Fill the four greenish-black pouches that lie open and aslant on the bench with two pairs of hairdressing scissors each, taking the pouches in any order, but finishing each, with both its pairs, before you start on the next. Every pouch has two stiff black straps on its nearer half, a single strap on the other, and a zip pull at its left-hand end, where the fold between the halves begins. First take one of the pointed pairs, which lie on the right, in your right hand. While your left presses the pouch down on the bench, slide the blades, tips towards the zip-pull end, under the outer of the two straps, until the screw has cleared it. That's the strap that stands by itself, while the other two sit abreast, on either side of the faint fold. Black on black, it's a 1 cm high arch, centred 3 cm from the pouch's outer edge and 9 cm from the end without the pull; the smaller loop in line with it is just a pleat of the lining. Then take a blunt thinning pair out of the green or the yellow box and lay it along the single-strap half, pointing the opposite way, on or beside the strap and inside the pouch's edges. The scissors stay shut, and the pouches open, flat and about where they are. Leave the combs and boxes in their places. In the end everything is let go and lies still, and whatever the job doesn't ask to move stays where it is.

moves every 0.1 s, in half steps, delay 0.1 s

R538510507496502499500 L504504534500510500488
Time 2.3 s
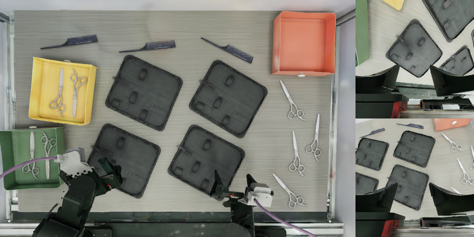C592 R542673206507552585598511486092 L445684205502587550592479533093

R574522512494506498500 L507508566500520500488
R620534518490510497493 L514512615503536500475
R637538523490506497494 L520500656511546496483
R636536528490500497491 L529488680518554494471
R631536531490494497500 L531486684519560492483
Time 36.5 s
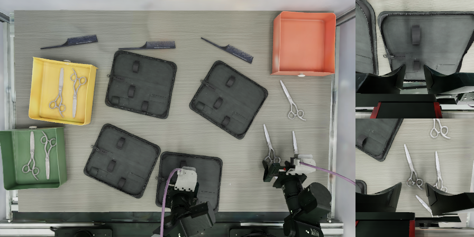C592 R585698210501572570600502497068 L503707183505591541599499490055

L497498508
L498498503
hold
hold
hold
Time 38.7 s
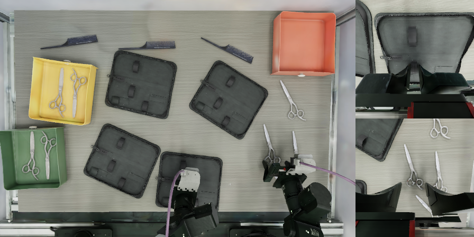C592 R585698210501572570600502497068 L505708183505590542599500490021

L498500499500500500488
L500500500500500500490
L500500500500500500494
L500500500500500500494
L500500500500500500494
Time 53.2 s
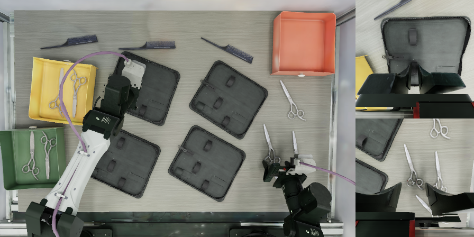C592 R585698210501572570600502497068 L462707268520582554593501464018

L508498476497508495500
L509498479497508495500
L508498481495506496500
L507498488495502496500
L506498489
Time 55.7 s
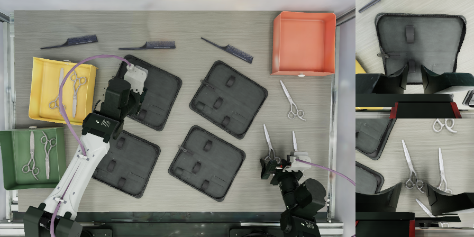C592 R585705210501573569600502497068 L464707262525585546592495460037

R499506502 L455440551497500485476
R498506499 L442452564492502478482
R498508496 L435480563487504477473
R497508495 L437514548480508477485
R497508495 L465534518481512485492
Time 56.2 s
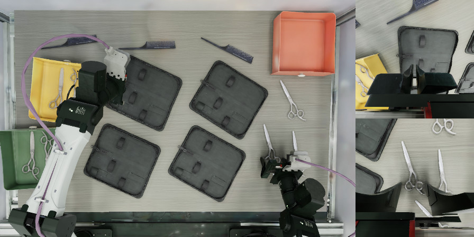C592 R586705211501571570600502497068 L454696272531584543592484465000

R498506496 L492528504489514489500
R500504497 L506514502498512493500
R500504497 L512500514505512494500
R498504496 L508500522509510495500
R498504496 L509498525511508496500
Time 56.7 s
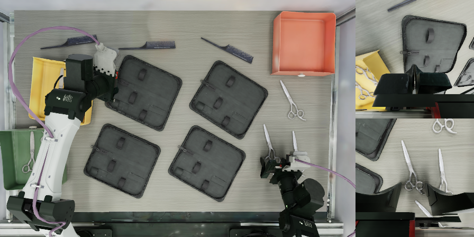C592 R586706211501571570600502497068 L451699269536587534591477465000

R499504494 L506502525510506497500
R499504494 L503506522508504499500
R498504496 L501504518506502499500
R498504496 L500500510
R498504496 L499496504
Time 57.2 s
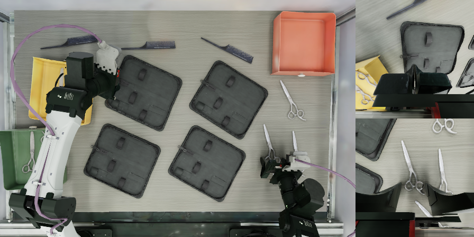C592 R586706211501571570600502497068 L452700272538585536589477461000

R501504496 L500494503
R498504496
R498504496
R498504496
R501504496
R500504497
R498504496
R498504496
R498504496
R498504496
R498504496497500500460
R501504496497500500460
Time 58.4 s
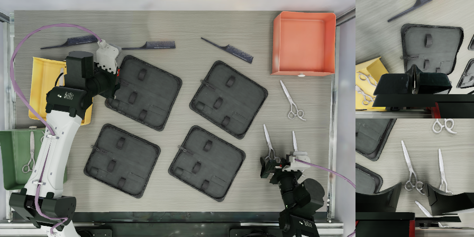C592 R586706211502571570600501496058 L452700273538585537589477461000

R498504496497500500460
R498504496497500500460
R497504498497500500460
R498502496497500500460
R498502496
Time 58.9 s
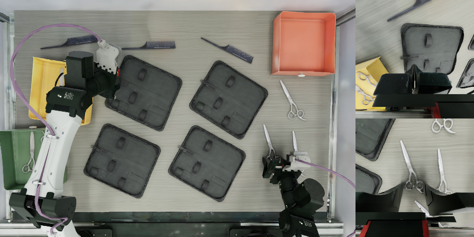C592 R586706211502571570600501496055 L452700272538585536589477461000

R498502496
R498504496
R498504496
R498504496
R498504496
R498502496
R498502496
R498472496 L501516498
R500440497 L502536497
R493390499 L504542495
R490340515504496498490 L502548494
R452340539509484495490 L502536497
R407368544508472493490 L503528502
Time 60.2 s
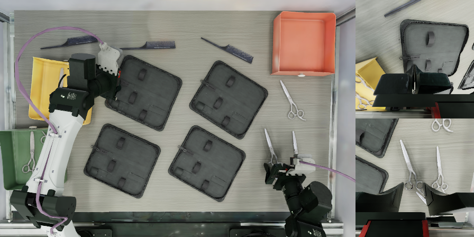C592 R585695209501575566600502497056 L452704272538585536589476462000

R366428535499462494490 L503528500
R357462530497462495490 L502532497
R364466541501466493490 L502536494
R364456556508466493490 L501536493
R359446567517466495490 L501542493
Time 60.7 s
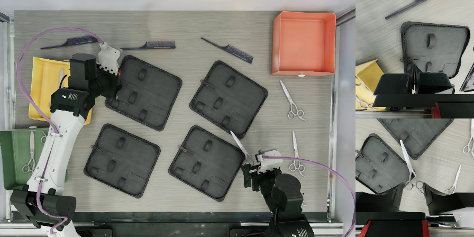C592 R556689211484583554596500529056 L453705273538584538589477461000

R354442573520466498490 L502546491
R349444573518466499490 L502544491
R345444574518464499490 L502538491
R342444572517464501490 L502536491
R340446568517462501490 L500536490
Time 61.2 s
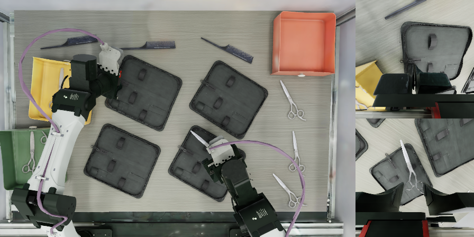C592 R528689218474585545584497554056 L453706273538584539589477461000

R362462562519468502490 L501536488
R385480560518474504490 L500536487
R420500557519484505490 L501532488
R436510562519490508490 L501526493
R443506567524494511490 L501526493
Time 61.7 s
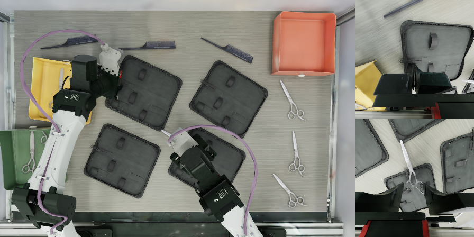C592 R511696221472589537575496566056 L453707273538584538589477461000

R442502571527494514490 L501526493
R447482565529496515490 L501526493
R453468557527496514490 L501526493
R453452557529496518490 L501526493
R450446557529496518490 L502526491
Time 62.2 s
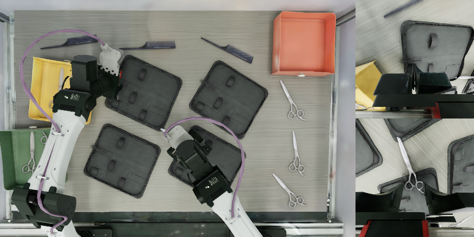C592 R510703223474590536575495566056 L453707273538584538589477461000

R451446556529496518490 L501526493
R453446557529496518490 L501526493
R457448555528498517490 L502526491
R466454547522498514490 L502526491
R479468530515498510490 L502526491
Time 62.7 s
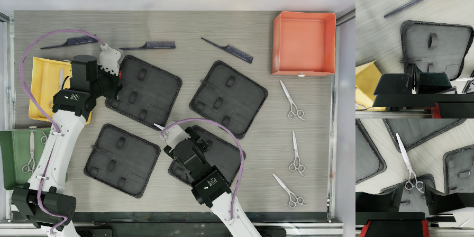C592 R505699228468584544575493566056 L453707273538584538589477461000

R491482511508498503490 L502526491
R500494500 L502526491
R504496495 L501526493
R504496495 L502526491
R504498495 L502526491
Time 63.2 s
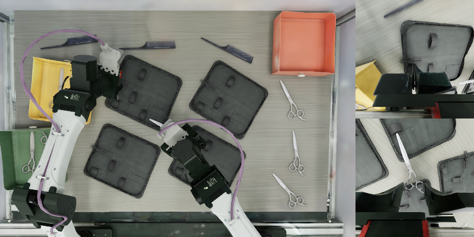C592 R504697231466582547574492567056 L453707273538584538589477461000

R504498495 L502526491
R502496494 L502526491
R504498495 L502526491
R504498495 L501526493
R504498495 L501526493
R502500497 L502526491
R502502497 L502526491
R501504498 L502526491
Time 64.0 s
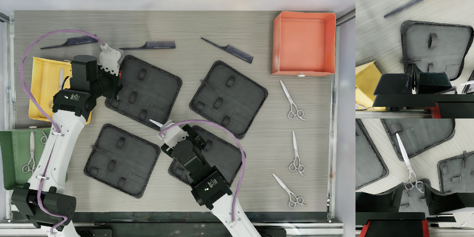C592 R504696230466582547574492567056 L453707273538584538589477461000

R501504498 L502526491
L501526493
L502526491
R497508500491506495505 L502526491
R493510502485510490500 L502526491
R487514507480512487500 L502526491
R481526511478514486500 L501526493
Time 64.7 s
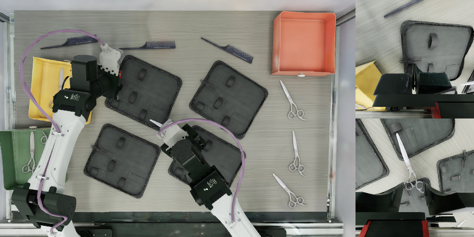C592 R503694231468583546574492566056 L453707273538584538589477461000

R489544501477512484500 L502526491
R494550495480510484500 L501526493
R494546495483508486500 L501526493
R488540503487506490500 L501526493
R481536508491504495500 L502526491
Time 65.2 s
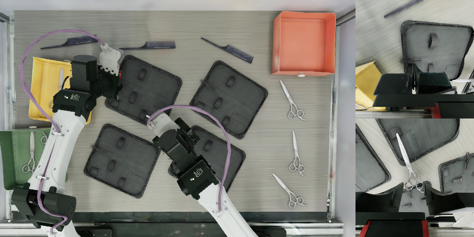C592 R499697233475588540576492564056 L453707273538584538589477461000

R480536510492504497500 L502526491
R476538512496504499500 L502526491
R469538514 L502526491
R462538519500504503500 L502526491
R456538524503504505500 L502526491
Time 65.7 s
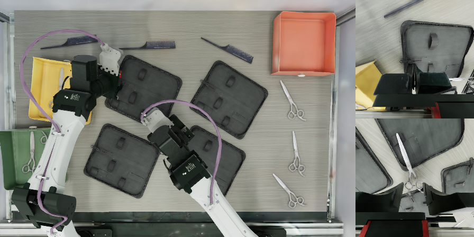C592 R494699235474588540576493565056 L453707273538584538589477461000

R457536525505504507500 L502526491
R454532530505504507500 L501526493
R465526526506506505500 L502526491
R474522520503506502500 L501526493
R489522511 L502526491
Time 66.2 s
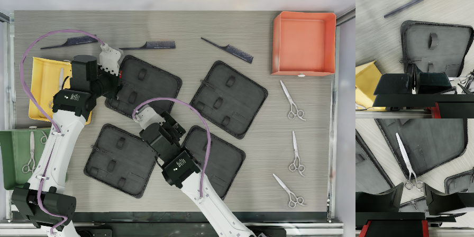C592 R489701238472586542576493565056 L453707273538584538589477461000

R493522512 L501526493
R494524511 L501526493
R495524509 L502526491
R497522508 L502526491
R498514503 L502526491
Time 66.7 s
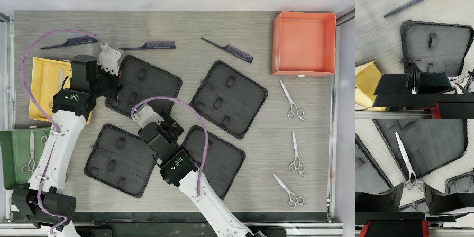C592 R488703239473586543577492563056 L453707273538584538589477461000

R499510502 L502526491
R500506500 L502526491
L502526491
L502526491
L502526491
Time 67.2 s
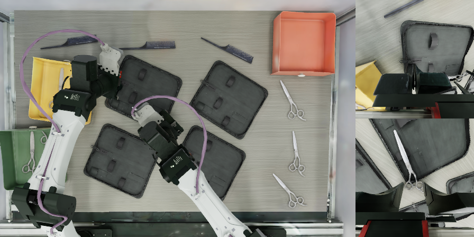C592 R487704239473586543578493563056 L453707273538584538589477461000

R500486500 L502526491
R500470500 L502526491
R512458494497498498500 L502526491
R525452484494498495500 L502526491
R549458470489500491500 L501526493
R564454461486500489500 L501526493
R566450458484498488500 L502526491
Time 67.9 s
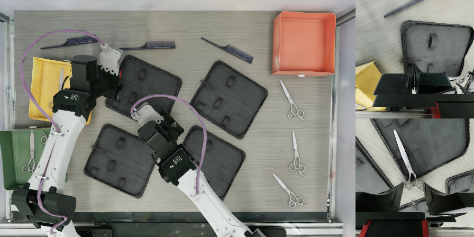C592 R489702237476589540577492563056 L453707273538584538589477461000

R570452459483498486500 L502526491
R566470461478498483500 L502526491
R560488463475498480500 L501526493
R549492467475498480500 L499526492
R541500474475498480500 L502526491
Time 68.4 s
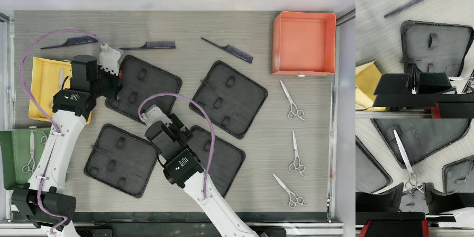C592 R497699234484593533578491562056 L453707273538584538589477462000

R537510476477496484500 L502526491
R537514473478496486500 L501526493
R533506475485496490500 L502526491
R526498480488496493500 L502526491
R518494486491496495500 L502526491
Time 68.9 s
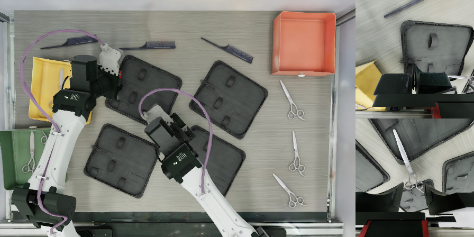C592 R500700232490596526578491562056 L453707273538584538589477462000

R517494488492496497500 L502526491
R515494491494498498500 L501526493
R511496493 L502526491
R507496495 L502526491
R501496496 L502526491
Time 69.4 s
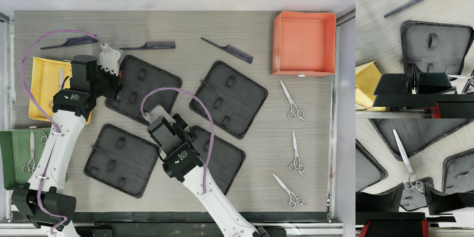C592 R502700231492597523577492564056 L453707273538584538589477462000

R500494497 L502526491
R498494499 L501526493
R498496499 L501526493
R500496500 L502526491
R498496499 L502526491
R498496499 L502526491
R500496500 L502526491
R498496499 L502526491
R500496500 L502526491
R500496500 L501526493
R498496499 L501526493
R497496500 L502526491
L502526491
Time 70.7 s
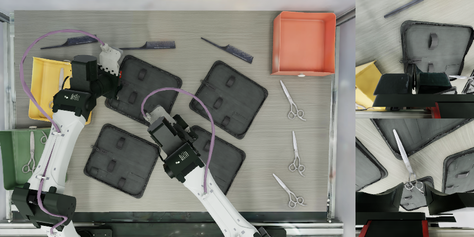C592 R502699230492597522577492564056 L453707273538584538589477462000

L501526493
L501526493
R493504505498500499500 L502526491
R488506509 L502526491
R480510512 L502526491
R478516516 L502526491
R479528514 L502526491
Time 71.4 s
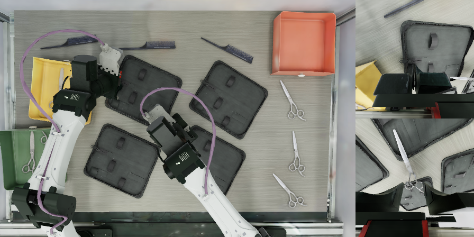C592 R500696233489596525577492564056 L453707273538584538589477462000

R479542507494500495500 L502526491
R478544503494500495500 L500526490
R473542502495500496500 L502526491
R465536508500500500500 L501526493
R460536512502500504500 L501526493
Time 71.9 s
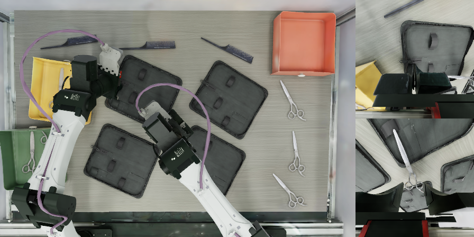C592 R497699235489596525577492564056 L453707273538584538589477462000

R458538515507500508500 L502526491
R454540520511498511500 L502526491
R455538518518498516500 L501526493
R462540513521498519500 L502526491
R468530508524498521500 L502526491
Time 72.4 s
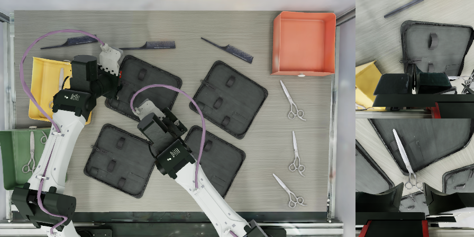C592 R492704237483593531577492564056 L453707273538584538589477462000

R467502513529496525500 L501526493
R465488513532496527500 L502526491
R461482518533494529500 L502526491
R463484522527496524500 L502526491
R467484523519496518500 L502526491
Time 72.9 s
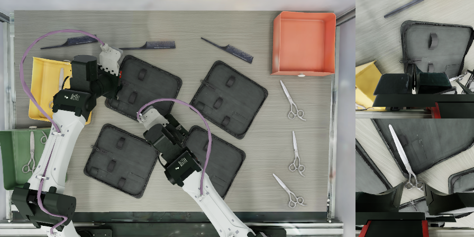C592 R491706236473586543577493563056 L453707273538584538589477462000

R468486521514498511500 L502526491
R476490514511498509500 L502526491
R481494508508498506500 L502526491
R483496505506498505500 L502526491
R488496503 L501526493
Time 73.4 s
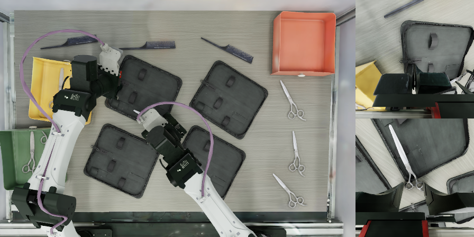C592 R489705238469583547577493563056 L453707273538584538589477462000

R492498501 L502526491
L502526491
L502526491
L502526491
L502526491
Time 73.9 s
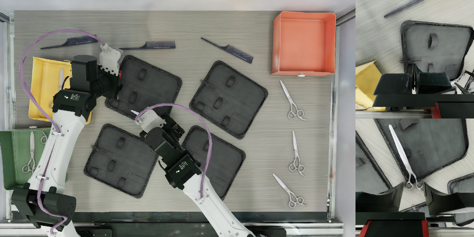C592 R487704238467582548577493564056 L453707273538584538589477462000

R502482501 L502526491
R503462500 L501526493
R507436498 L502526491
R509412495 L502526491
R526382490500502500500 L502526491
R545364482498506499500 L501526493
R584394474494514495500 L502526491
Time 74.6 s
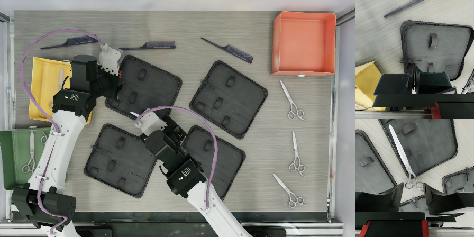C592 R489691236467581548577493564056 L453707273538584538589477462000

R613432469489524494500 L502526491
R641476468485532490500 L502526491
R660516465477538487500 L502526491
R659530462474540485500 L502526491
R651524463476540489500 L502526491
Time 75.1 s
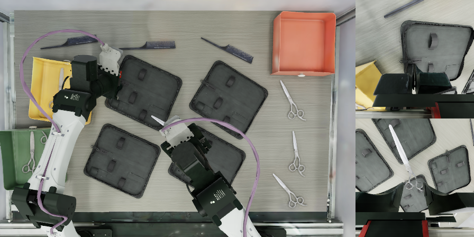C592 R511680231475583549585494553056 L453707273538584538589477462000

R648516463479540491500 L502526491
R648510463481540492500 L501526493
R648510461481538492500 L502526491
R646514459478538493500 L502526491
R644516455477536494500 L502526491
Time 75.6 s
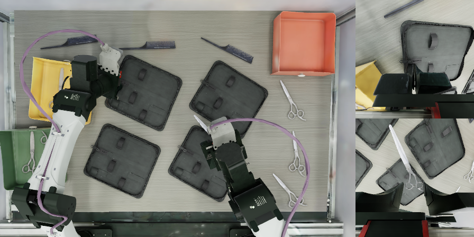C592 R538679226489587548595495532056 L453707273538584538589477462000

R641518453472536496500 L502526491
R638518450474534497500 L501526493
R635518448473532499500 L502526491
R632524445472528501500 L502526491
R627528445472526501500 L502526491
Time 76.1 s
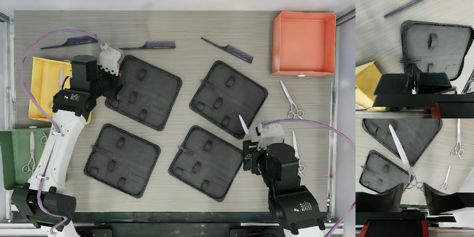C592 R565679221501591542600496507056 L453707273538584538589477462000

R603542449473518502500 L502526491
R577552454473510502500 L502526491
R550564463476502504500 L502526491
R536570470479500504500 L502526491
R528582477479500504500 L502526491
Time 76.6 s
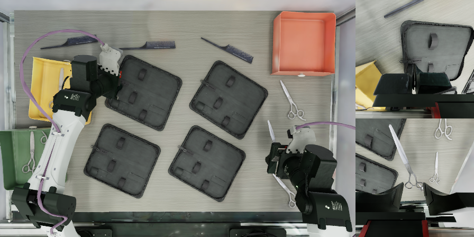C592 R581685215506594534600495496056 L453707273538584538589477462000

R525588484479498504500 L500526490
R523584490482498504500 L502526491
R523580490485498503500 L502526491
R517560491488500503500 L502526491
R510542490489500504500 L502526491
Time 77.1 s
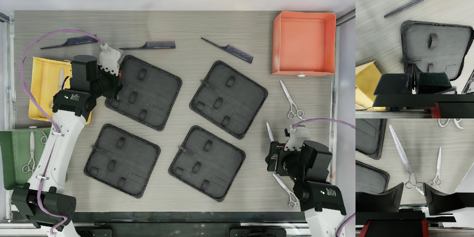C592 R585697213505596528600495497056 L453707273538584538589477462000

R505528494491500505500 L502526491
R503524492489500504500 L502526491
R503524487489500504500 L502526491
R504524485486500505500 L501526493
R503520487489500504500 L502526491
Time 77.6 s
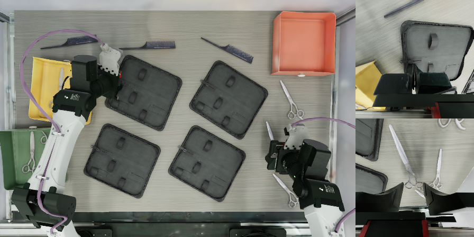C592 R585699214505596528600496497056 L453707273538584538589477462000

R501512488492500504500 L502526491
R498504493 L502526491
R498498493 L502526491
R498498496 L502526491
L502526491
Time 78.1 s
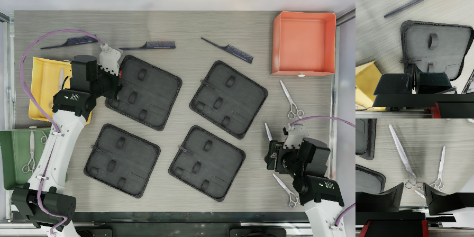C592 R585700213503597525600497497056 L453707273538584538589477462000

L502526491
L502526491
L502526491
R502498504 L502526491
R502498504 L499526492
R502498504 L500526490
R500498503 L502526491
R502498504 L502526491
R502498504 L502526491
R500498503 L501526493
R500498503 L502526491
R500498503 L502526491
R500498503 L502526491
R500512503504502501490 L502526491
R500526500509502505490 L502526491
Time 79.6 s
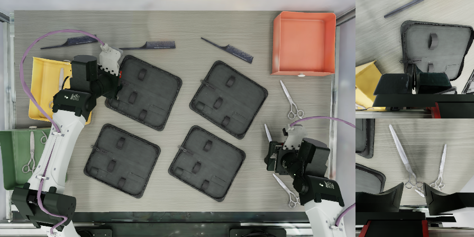C592 R585700212503597524600498497056 L453707273538584538589477462000

R500534500508502506490 L502526491
R499542492503502505490 L500526490
R496534492 L502526491
R495530496 L502526491
R495526491 L502526491
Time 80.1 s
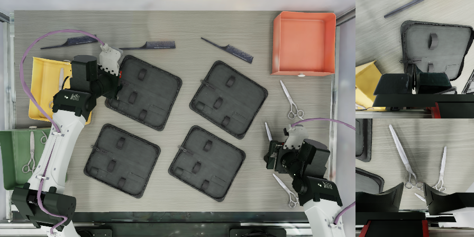C592 R586704213502596528600499496056 L453707273538584538589477462000

R493522489 L500526490
R494520488 L502526491
R494518485 L502526491
R494518485 L502526491
R494518485 L502526491
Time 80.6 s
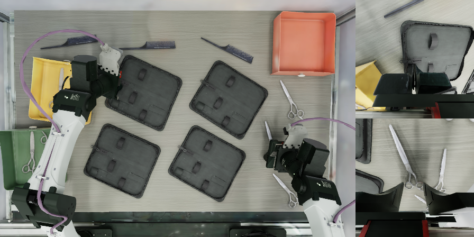C592 R586705214502596529600499496056 L453707273538584539589477462000

R494516485 L500526490
R496510492 L502526491
R497504498 L502526491
L502526491
R499500502502500501508 L502526491
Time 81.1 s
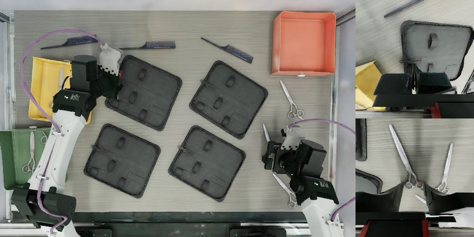C592 R586707212501596527600500496056 L453707273538584539589477462000

L502526491
L502526491
L501526493
L502526491
R501496498500500500514 L502526491
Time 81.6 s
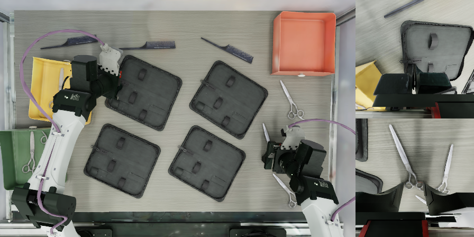C592 R585707212501596527600501496056 L453707273538584539589477462000

R501494498500500500513 L502526491
R501476498501500498510 L502526491
R501458498 L502526491
R501450498516498500500 L501526493
R502442501532498497500 L502526491
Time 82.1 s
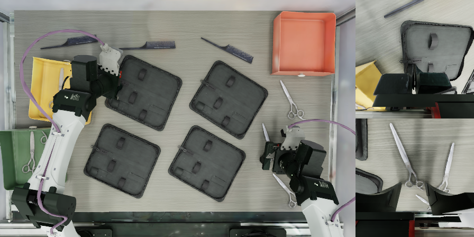C592 R585705211500596527600501496068 L453707273538584539589477462000

R502448504547496499500 L502526491
R502464501550496498500 L502526491
R503474510551496499500 L502526491
R504474518554494499500 L501526493
R504470524555494498500 L502526491
